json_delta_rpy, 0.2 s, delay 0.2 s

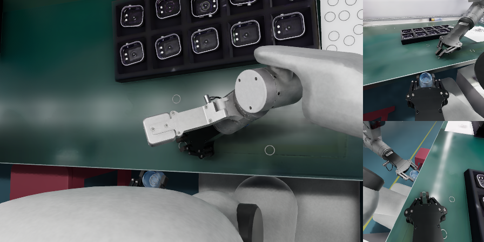R 146 77 14, -30 75 -59, 93 36 -1, 12. L 70 161 -14, 88 -22 -42, -23 -97 3, 42. Camera 144 -204 702, 6 38 -92, -1 -92 -39

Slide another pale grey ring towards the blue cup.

{"right": {"position": {"x": -6.4, "y": 15.5, "z": -0.2}, "rotation": {"roll": 0.3, "pitch": -0.2, "yaw": 5.1}, "grip": 0.18}, "left": {"grip": 0.00}}
